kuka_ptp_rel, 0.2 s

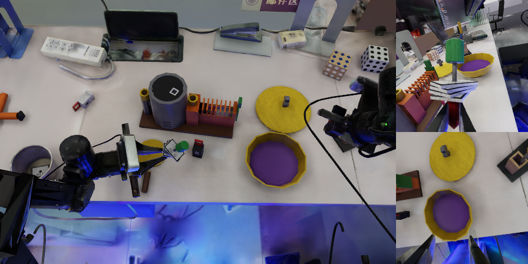R joints -3 80 81 -65 -11 18, 324 -293 213, 42 17 -89, -27 -91 -30, 36. L joints -12 104 31 68 65 21, 314 72 131, 21 -98 -4, -95 -19 -26, 15. Camera -11 8 840, 47 -2 -88, -2 -100 1

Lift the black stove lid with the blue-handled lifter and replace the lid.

R: PTP_REL {A1 -5.52, A2 0.95, A3 -0.47, A4 1.87, A5 -2.56, A6 -10.13}
R: GRIP(37.1)
L: GRIP(0.0)
